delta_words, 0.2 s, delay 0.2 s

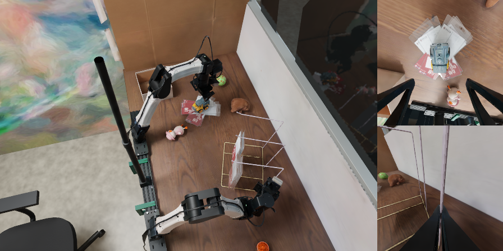R 384 1092 388, 60 16 78, 79 1 -61, 3. L 71 1098 879, -3 100 0, 56 1 -83, 91. Camera 1240, 0 85 52, 100 0 0

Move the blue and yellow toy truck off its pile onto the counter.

R right 0 close 3 L right 1 down 10 away 4 tipright 1 open 1
